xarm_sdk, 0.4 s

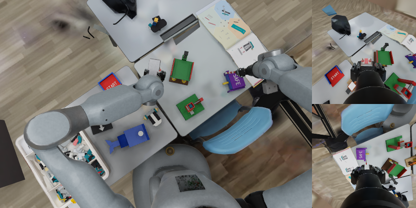R 513 -331 194, 25 4 -97, -16 99 0, 23. L 562 54 170, 48 -12 -87, -25 -97 0, 51. Camera 257 85 1165, 14 -2 -99, -10 -100 0
right.set_servo_cartesian([512.9, -330.9, 193.6, -180.0, 14.7, -170.8])
right.set_gripper_position(192)
left.set_servo_cartesian([562.3, 54.2, 170.3, 179.9, -29.5, -14.2])
left.set_gripper_position(431)

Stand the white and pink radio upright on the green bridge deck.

right.set_servo_cartesian([512.7, -331.3, 193.4, -180.1, 14.7, -170.9])
right.set_gripper_position(195)
left.set_servo_cartesian([566.9, 5.4, 165.0, 179.9, -29.5, -15.4])
left.set_gripper_position(90)
